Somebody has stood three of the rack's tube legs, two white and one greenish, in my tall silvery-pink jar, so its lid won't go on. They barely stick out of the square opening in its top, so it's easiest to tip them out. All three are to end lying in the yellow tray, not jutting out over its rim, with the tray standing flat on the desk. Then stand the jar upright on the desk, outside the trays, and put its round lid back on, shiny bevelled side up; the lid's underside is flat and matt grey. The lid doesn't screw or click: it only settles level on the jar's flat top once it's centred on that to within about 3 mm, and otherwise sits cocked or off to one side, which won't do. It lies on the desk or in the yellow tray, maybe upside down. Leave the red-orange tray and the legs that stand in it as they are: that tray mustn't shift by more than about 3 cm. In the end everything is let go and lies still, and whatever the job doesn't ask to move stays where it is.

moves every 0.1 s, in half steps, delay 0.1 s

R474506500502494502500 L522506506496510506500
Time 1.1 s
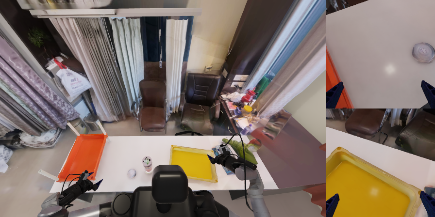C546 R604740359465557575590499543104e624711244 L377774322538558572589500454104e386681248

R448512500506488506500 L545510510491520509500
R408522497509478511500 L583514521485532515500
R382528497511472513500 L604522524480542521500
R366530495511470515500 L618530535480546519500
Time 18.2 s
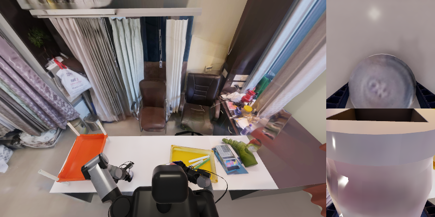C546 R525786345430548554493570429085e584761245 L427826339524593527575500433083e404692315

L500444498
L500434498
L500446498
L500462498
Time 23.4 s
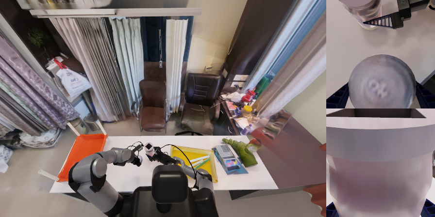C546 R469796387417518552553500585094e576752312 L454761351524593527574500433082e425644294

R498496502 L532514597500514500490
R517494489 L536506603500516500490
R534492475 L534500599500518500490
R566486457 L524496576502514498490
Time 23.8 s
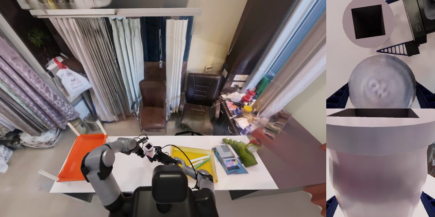C546 R471795385417518552553500585103e579752310 L460763369526594523566500425082e428651307

R583474444 L514496549502508498490
R582458448 L506500523
R570442451 L503500508
R547448466 Le486508501
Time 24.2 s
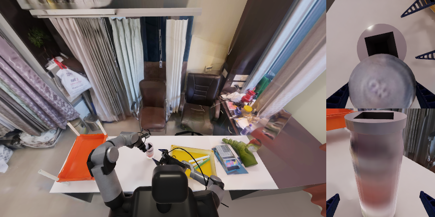C546 R488789375417518552553500585103e595751300 L463762378528593523562500422082e429656313

R530466476 Le484508501
R513482489
R504494496
hold
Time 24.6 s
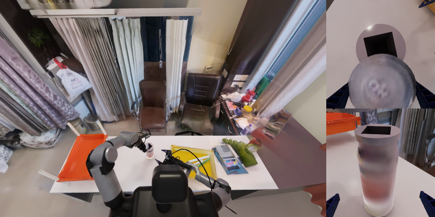C546 R493783371417518552553499585103e603748295 L464762378529593522562500422082e428657313

hold
hold
hold
hold
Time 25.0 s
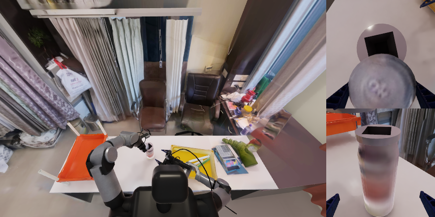C546 R493783371417518552553500585103e603748295 L463762378528593522562500421082e428657313

hold
hold
L515506511
L532512523
L544516532
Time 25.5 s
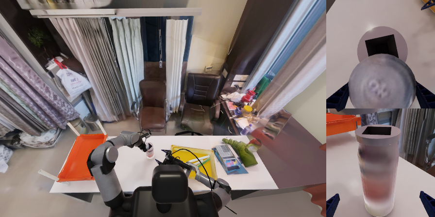C546 R493783371417518552553500585103e603748295 L465763380528593523562500422082e429658314

L543518534
L528524522
L515530511
L504524504e493522513
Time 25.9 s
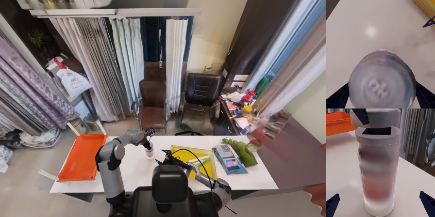C546 R493783371417518552553500585103e603748295 L472767385528593523562500422082e435662320

L504516500e487518509
L502508500
hold
hold
